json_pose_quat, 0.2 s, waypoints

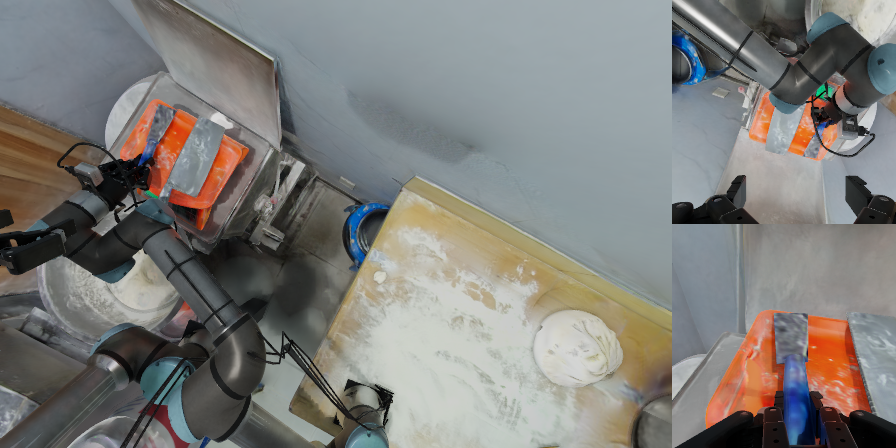R 511 552 206, 79 -1 -61, 1 -100 3, 25. L 355 401 581, 48 9 -87, -20 98 -1, 88. Camera 460 -9 1023, 8 1 -100, 34 -94 1
{"right": {"position": [0.511, 0.552, 0.206], "rotation": [0.011, 0.897, 0.010, 0.442], "gripper": 0.025}, "left": {"position": [0.355, 0.401, 0.581], "rotation": [0.251, -0.097, 0.963, 0.023], "gripper": 0.088}}

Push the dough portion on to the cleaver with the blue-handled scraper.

{"right": {"position": [0.508, 0.548, 0.224], "rotation": [0.010, 0.897, 0.009, 0.442], "gripper": 0.000}}
